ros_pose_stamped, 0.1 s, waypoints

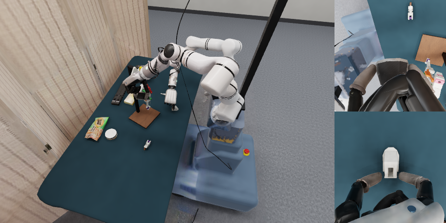R 314 -110 30, 1 -1 -100, -21 98 -1, 30, tips 14 94 121, 4 123 151, -8 77 94, -25 82 78, -43 76 77. L 406 200 415, -30 -10 -95, 93 -25 -27, 50, tips 22 90 124, 44 133 144, 34 76 79, 51 74 70, 61 81 51. Camera 133 785 1053, 15 -63 -76, -97 -24 0
right_pose: {position: {x: 0.3135, y: -0.1105, z: 0.0302}, orientation: {x: -0.108, y: 0.994, z: -0.004, w: 0.002}}
right_gripper: {position: 0.0299}
right_thumb: {thumb_x: 0.0136, thumb_y: 0.0939, thumb_z: 0.1207}
right_index: {index_x: 0.0045, index_y: 0.1226, index_z: 0.1506}
right_middle: {middle_x: -0.0080, middle_y: 0.0774, middle_z: 0.0938}
right_ring: {ring_x: -0.0247, ring_y: 0.0816, ring_z: 0.0775}
right_little: {little_x: -0.0432, little_y: 0.0756, little_z: 0.0771}
left_pose: {position: {x: 0.4063, y: 0.1998, z: 0.4152}, orientation: {x: -0.775, y: -0.611, z: 0.151, w: 0.056}}
left_gripper: {position: 0.0503}
left_thumb: {thumb_x: 0.0220, thumb_y: 0.0904, thumb_z: 0.1241}
left_index: {index_x: 0.0443, index_y: 0.1329, index_z: 0.1444}
left_middle: {middle_x: 0.0342, middle_y: 0.0756, middle_z: 0.0787}
left_ring: {ring_x: 0.0509, ring_y: 0.0744, ring_z: 0.0698}
left_little: {little_x: 0.0608, little_y: 0.0805, little_z: 0.0513}

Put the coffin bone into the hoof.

right_pose: {position: {x: 0.3120, y: -0.1109, z: 0.0214}, orientation: {x: -0.109, y: 0.994, z: -0.002, w: 0.002}}
right_gripper: {position: 0.0336}
right_thumb: {thumb_x: 0.0137, thumb_y: 0.0939, thumb_z: 0.1206}
right_index: {index_x: 0.0045, index_y: 0.1214, index_z: 0.1503}
right_little: {little_x: -0.0432, little_y: 0.0756, little_z: 0.0770}
left_pose: {position: {x: 0.4063, y: 0.1997, z: 0.4154}, orientation: {x: -0.775, y: -0.611, z: 0.149, w: 0.055}}
left_gripper: {position: 0.0000}
left_thumb: {thumb_x: 0.0220, thumb_y: 0.0903, thumb_z: 0.1243}
left_index: {index_x: 0.0444, index_y: 0.1312, index_z: 0.1442}
left_middle: {middle_x: 0.0342, middle_y: 0.0756, middle_z: 0.0786}
